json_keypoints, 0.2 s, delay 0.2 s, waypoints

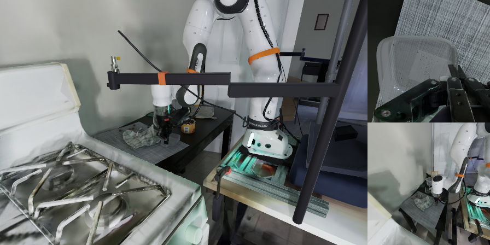R 393 205 28, 2 -10 -99, -16 98 -10, 3. Camera -190 904 539, 51 -75 -41, -83 -56 0
{"arm": {"points": [390.9, 217.3, 147.2, 394.7, 193.9, 29.0, 391.1, 216.7, 26.7]}}

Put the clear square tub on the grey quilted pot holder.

{"arm": {"points": [392.2, 194.0, 234.5, 395.2, 171.9, 116.2, 392.0, 191.6, 114.1]}}
